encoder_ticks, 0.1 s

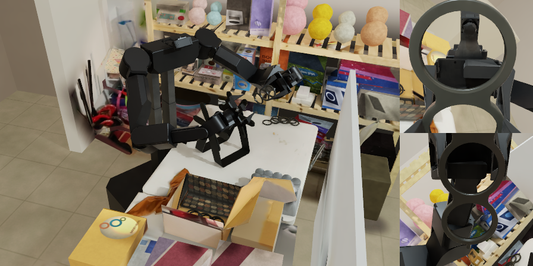R joints -53 20 50 -81 -115 25 41, 592 52 422, -1 98 18, 72 13 -68, 84. L joints 59 -31 -31 78 117 -10 -77, 630 120 467, 1 -98 -20, -70 -15 70, 50. Torso joints 80. Base. Camera 1571 -960 1233, -65 51 -56, 61 79 0
1450,2275,2615,1128,745,2328,2514,84,2719,1690,1697,2932,3376,1931,1170,50,80,0,0,2048

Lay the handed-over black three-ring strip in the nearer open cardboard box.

1456,2227,2604,1141,767,2321,2501,84,2730,1694,1669,2932,3374,1932,1192,39,80,0,0,2048
